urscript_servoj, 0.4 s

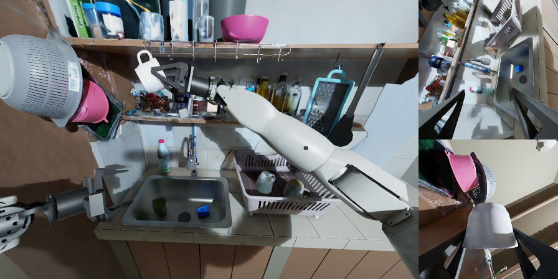R joints -80 -18 59 80 80 26 -39, 588 208 719, -22 94 25, -91 -29 29, 79. L joints 31 110 -48 -132 24 -14 -2, 470 303 421, 72 -64 -27, -47 -17 -87, 89. Torso joints -380. Base. Camera 145 59 742, 90 0 -44, 1 -100 1
servoj([-1.3947, -0.3189, 1.0286, 1.3919, 1.4050, 0.4546, -0.6806]) # right
rq_move(32) # right
servoj([0.5404, 1.9170, -0.8390, -2.3032, 0.4201, -0.2398, -0.0303]) # left
rq_move(3) # left
set_torso([-0.380])
set_base([0.000, 0.000, 0.0000])

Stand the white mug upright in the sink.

servoj([-1.3863, -0.3270, 1.0279, 1.4349, 1.3983, 0.4547, -0.6506]) # right
rq_move(149) # right
rq_move(1) # left
set_base([0.000, 0.000, 0.0003])
